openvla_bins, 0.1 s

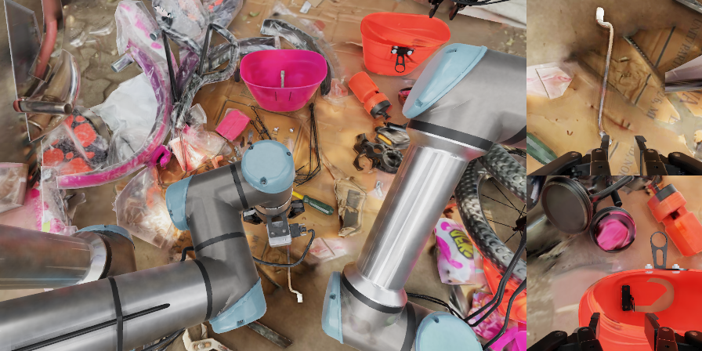R 504 -455 772, 3 40 92, -98 -15 10, 50. L 26 109 671, 6 40 91, -99 16 -1, 29. Camera 764, -3 -39 -92

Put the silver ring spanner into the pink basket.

128 128 128 128 128 128 146 131 131 130 129 129 131 86
